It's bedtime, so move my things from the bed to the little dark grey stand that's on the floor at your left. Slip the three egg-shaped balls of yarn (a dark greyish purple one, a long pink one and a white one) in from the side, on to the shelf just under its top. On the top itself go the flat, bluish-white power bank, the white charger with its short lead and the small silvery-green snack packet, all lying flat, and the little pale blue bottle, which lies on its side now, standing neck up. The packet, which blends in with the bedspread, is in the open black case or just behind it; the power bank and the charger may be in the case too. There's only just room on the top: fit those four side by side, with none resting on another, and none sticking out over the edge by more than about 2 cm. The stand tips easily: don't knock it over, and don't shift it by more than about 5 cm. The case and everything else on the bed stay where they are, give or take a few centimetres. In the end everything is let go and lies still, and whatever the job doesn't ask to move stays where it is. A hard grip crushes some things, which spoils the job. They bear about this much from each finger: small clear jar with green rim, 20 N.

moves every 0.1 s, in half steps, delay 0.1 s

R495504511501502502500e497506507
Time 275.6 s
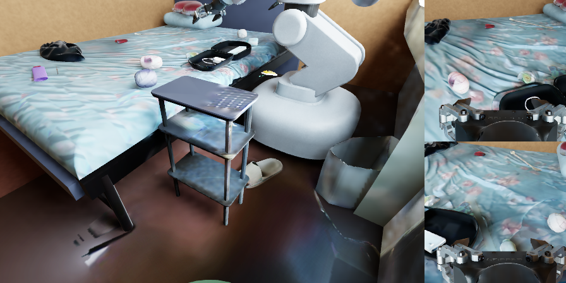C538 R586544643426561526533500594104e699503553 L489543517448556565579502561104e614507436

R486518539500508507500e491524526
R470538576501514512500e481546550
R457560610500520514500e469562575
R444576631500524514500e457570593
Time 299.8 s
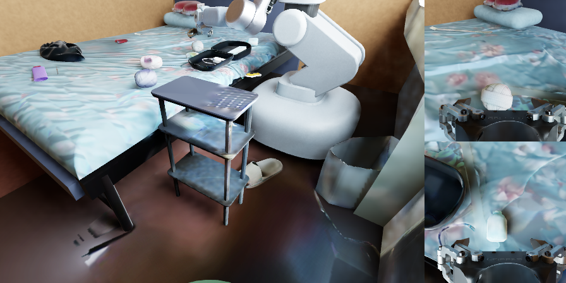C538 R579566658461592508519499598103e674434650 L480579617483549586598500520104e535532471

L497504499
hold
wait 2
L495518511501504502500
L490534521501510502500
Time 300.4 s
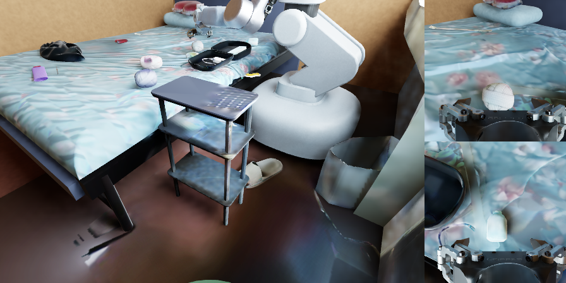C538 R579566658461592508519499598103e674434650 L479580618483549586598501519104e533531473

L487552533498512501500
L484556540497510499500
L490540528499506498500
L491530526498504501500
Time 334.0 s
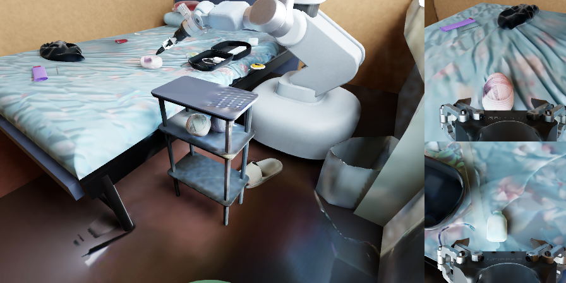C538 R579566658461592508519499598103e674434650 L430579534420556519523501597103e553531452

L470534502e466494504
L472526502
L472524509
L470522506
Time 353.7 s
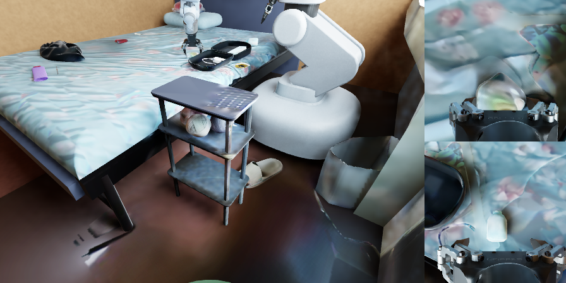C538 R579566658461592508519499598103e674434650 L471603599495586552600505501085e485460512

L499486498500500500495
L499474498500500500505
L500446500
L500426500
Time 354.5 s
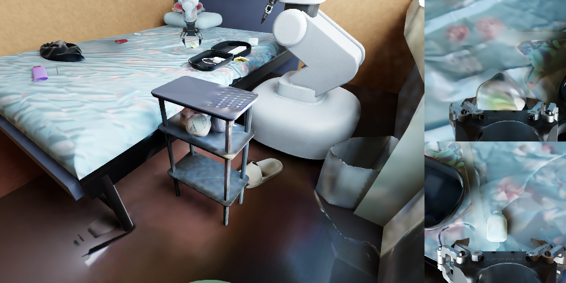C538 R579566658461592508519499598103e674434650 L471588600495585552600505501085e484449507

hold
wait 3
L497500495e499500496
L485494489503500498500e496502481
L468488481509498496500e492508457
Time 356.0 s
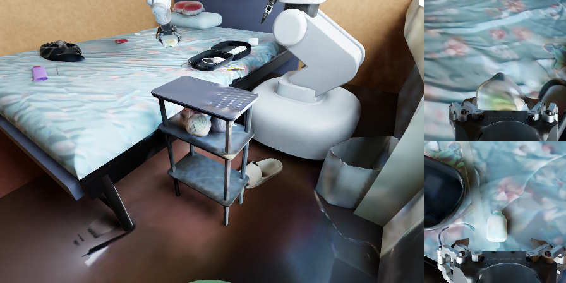C538 R579566658461592508519499598103e674434650 L442576564495572569600498509085e487454466

L435470263506488505500e571510356
L456474242502488506500e585504362
L483474228497490507500e597500373
L511476219492492506500e607496383
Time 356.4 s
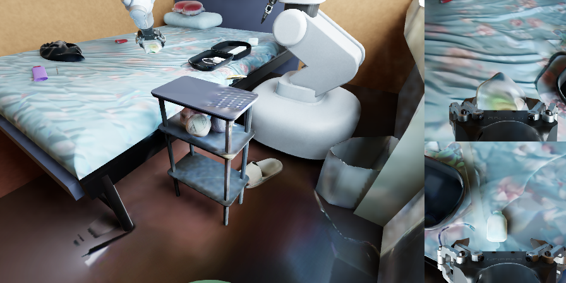C538 R579566658461592508519499598103e674434650 L432570516489570571599501515085e502455437

L538476219489490502500e611492397
L559476229486490500500e614488412
L581476240483490500500e613484428
L595472267484492499500e607484441
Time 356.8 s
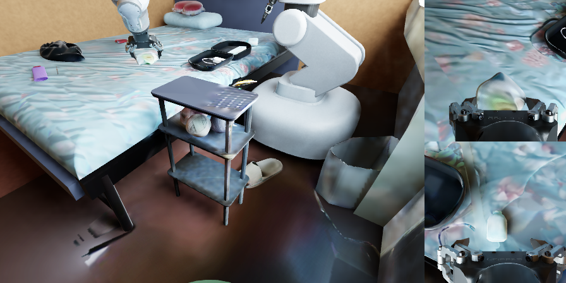C538 R579566658461592508519499598103e674434650 L442566460485576564598503519085e524454417

L602472295485492496500e598484455
L595474328487492495500e584486467
L584476365489494495500e569488477
L566480401491496497500e552490484
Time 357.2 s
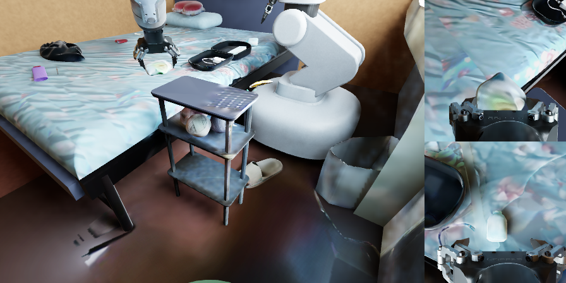C538 R579566658461592508519499598103e674434650 L463561421485582555597501524085e543451408

L538488442494496499500e530492491
L512494479e512496497
L502498496
hold
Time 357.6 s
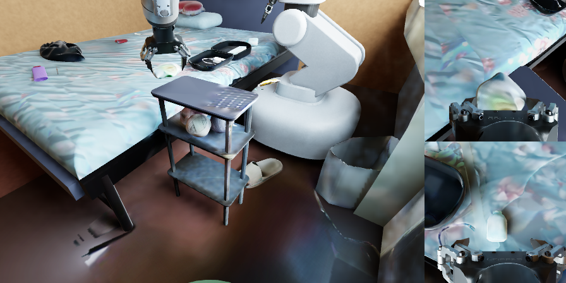C538 R579566658461592508519499598103e674434650 L470559411485584552597501526085e549450407

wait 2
L500516500
L499528498
L500534500499502498500
L500520500e500520500
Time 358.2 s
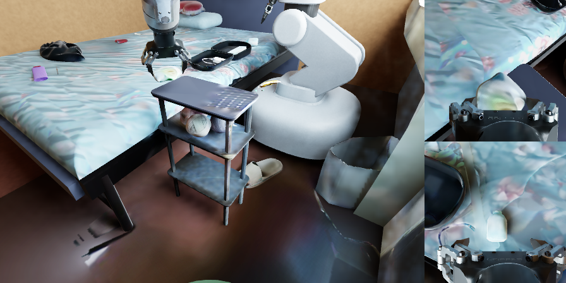C538 R579566658461592508519499598103e674434650 L470563411485584552597501525085e547451407

L500516500e506520498
L497514499
L499516498
L497514499
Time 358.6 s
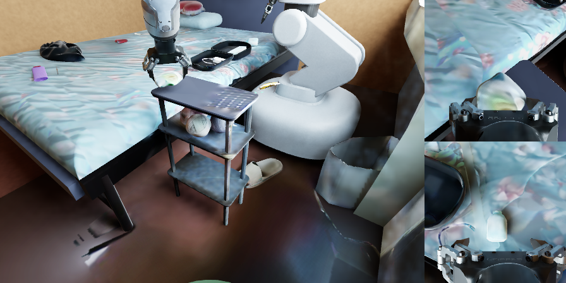C538 R579566658461592508519499598103e674434650 L470566411486584552597501525085e547454407

L498514501
L500514500
L500512500
L499508498
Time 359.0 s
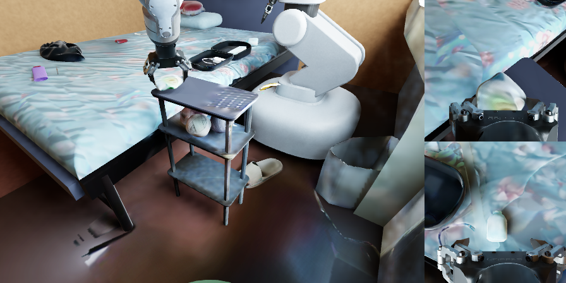C538 R579566658461592508519499598103e674434650 L470569411486584552597501525085e545455408

L497504499
hold
hold
hold
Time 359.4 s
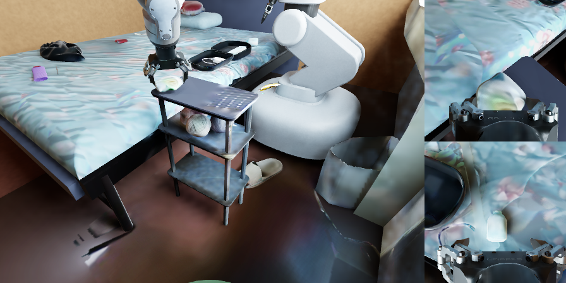C538 R579566658461592508519499598103e674434650 L470570411486584552597501525085e544455408

hold
L500500500500500500518
L500500500500500500518
L500500500500500500514
hold
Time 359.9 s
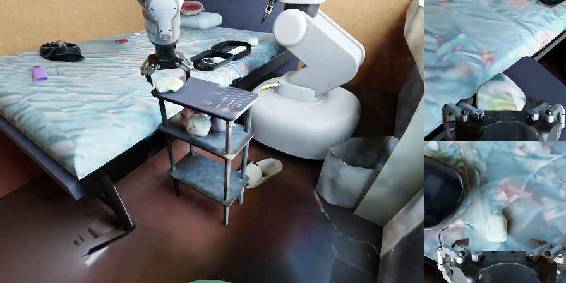C538 R579566658461592508519499598103e674434650 L470570411486584552597501525099e544455408

hold
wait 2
L502482496
L503464491
L504430488
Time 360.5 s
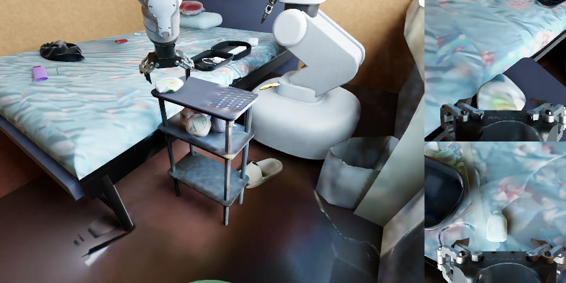C538 R579566658461592508519499598103e674434650 L470567410486584552597501525101e546454407

L504406488
L497416495
L496440501
L501472504
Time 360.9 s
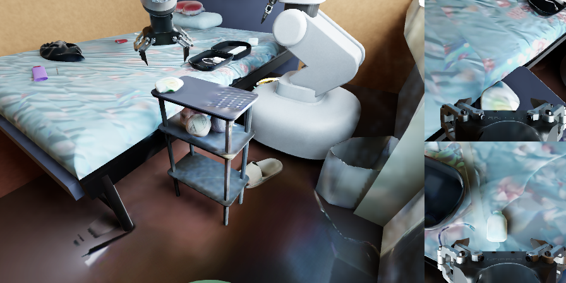C538 R579566658461592508519499598103e674434650 L470552408486584552597501525101e552450406

L503490501e512506497
Le509508499
hold
hold
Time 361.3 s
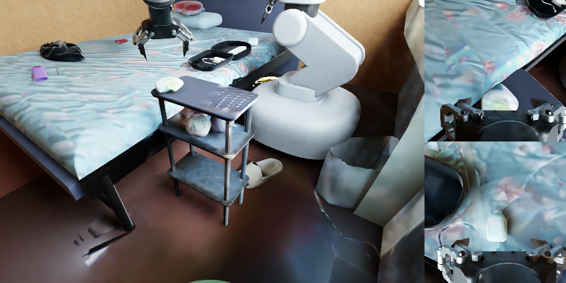C538 R579566658461592508519499598103e674434650 L470550408486584552597501525101e554450406

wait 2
L496504512499504498500e494500502
L487518545495516496500e475502505
L477536594491534494500e443506512
L469550642489554491500e415510522
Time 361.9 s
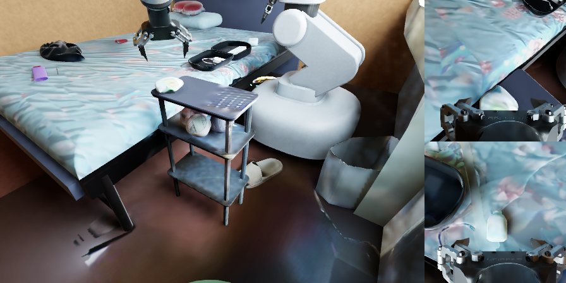C538 R579566658461592508519499598103e674434650 L470553413491586550598500518101e550451407

L472560679486568490500e391514536
L480564708484580491500e377516550
L497566725482592495500e368516566
L510564738481602501500e365518586
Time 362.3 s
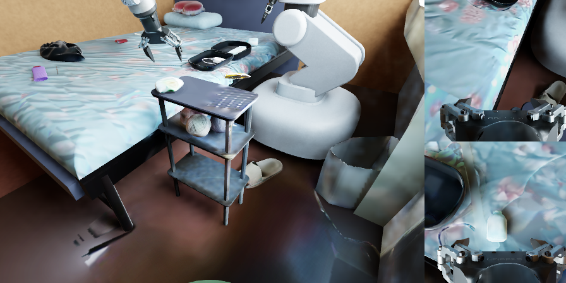C538 R579566658461592508519499598103e674434650 L465565447519591536595493469101e529453415

L531558743483608507500e369520602
L548550746488610511500e375520618
L565536739493612515500e386516631
L582528737500612517500e402518640
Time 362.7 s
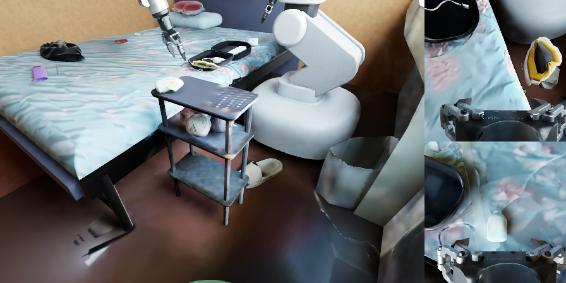C538 R579566658461592508519499598103e674434650 L470577493528596504548490413101e503457436

L602518723505608521500e420516642
L617508706511600519500e437516638
L625500679513590515500e456514630
L623496651513578513500e469512618
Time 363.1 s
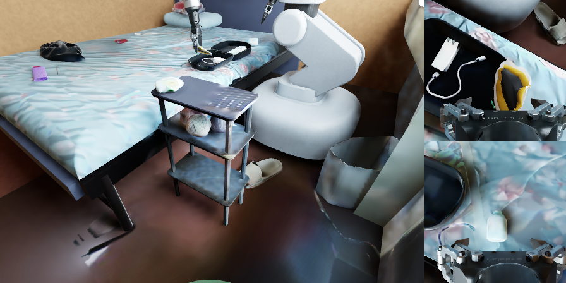C538 R579566658461592508519499598103e674434650 L488580535510599493477495403101e488460463

L613494619514562510500e480510598
L591492583512546507500e489506573
L557494544507528503500e495504542
L523498516503512501500e498502518
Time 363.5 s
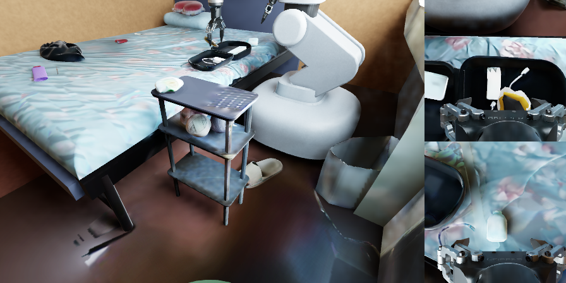C538 R579566658461592508519499598103e674434650 L506579557501600499441500419101e483462481

L504500502
hold
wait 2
L501516502497500502495
L503532501494498502495
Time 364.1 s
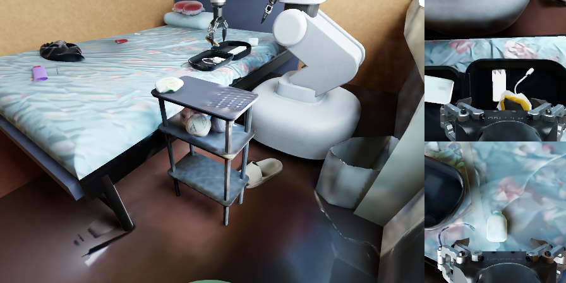C538 R579566658461592508519499598103e674434650 L508579559501600500439500421101e483462483

L502552499493496500490
L498560497494496502490e498504550
L501542497494498502490e497490546
L495532493495500503490
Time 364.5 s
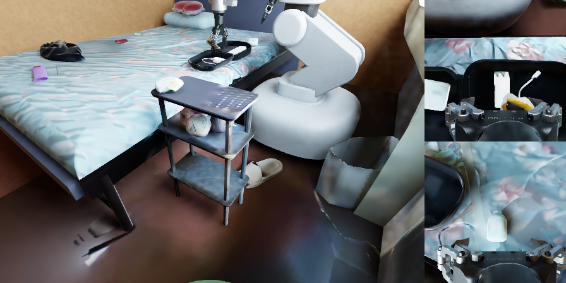C538 R579566658461592508519499598103e674434650 L509588559500600496440497420090e483465490

L493532500499498503490
L499536496500498500490
L499528496499498498490e499490527
L498518497498498501490e500478532
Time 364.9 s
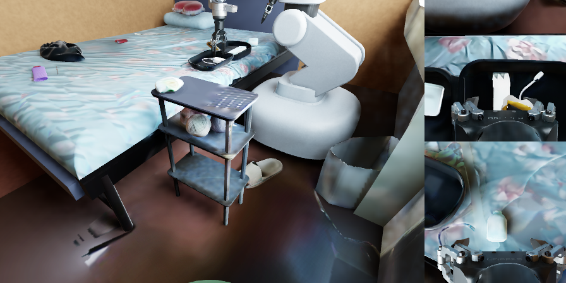C538 R579566658461592508519499598103e674434650 L509594558500600496440496420078e483466494

L490512500499500503490
L494514499500500500491
L496516498500500500494
L499516498e501490523
